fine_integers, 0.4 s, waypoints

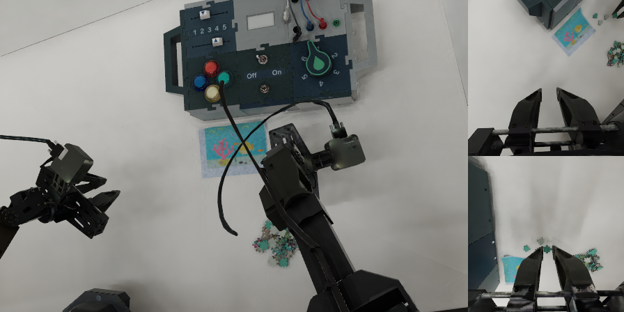R 321 -76 36, 0 2 -100, -95 -31 -1, 16. L 282 266 137, 24 -22 -94, -61 -79 3, 30. Camera 292 -200 859, 7 29 -95, 2 -96 -29
32141,-7581,3567,-25306,18266,199,1602,28226,26552,13680,28138,-9602,4580,2979

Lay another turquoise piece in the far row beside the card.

36409,-7398,2553,-23606,20685,163,1040,28214,26546,13686,28141,-9583,4559,2978
